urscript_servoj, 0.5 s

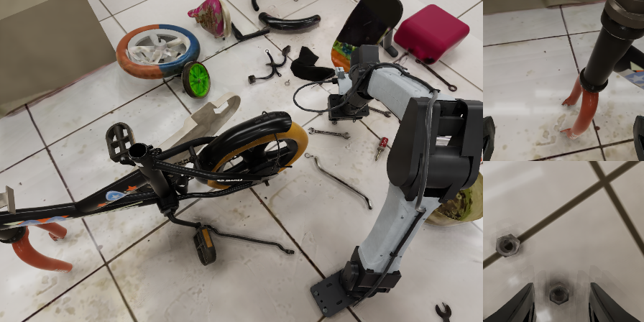R joints -30 120 87 -43 -2 -7, 393 -442 29, 24 -10 -97, -39 -92 0, 38. L joints 52 69 76 -52 41 34, 276 389 304, 84 0 -54, 0 -100 0, 98. Camera 112 17 702, 37 -19 -91, -45 -89 0
servoj([-0.5207, 2.0869, 1.5197, -0.7468, -0.0307, -0.1160]) # right
rq_move(158) # right
servoj([0.9004, 1.2101, 1.3227, -0.9162, 0.7190, 0.5929]) # left
rq_move(0) # left

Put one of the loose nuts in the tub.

servoj([-0.5164, 2.1180, 1.4825, -0.7080, -0.0295, -0.1006]) # right
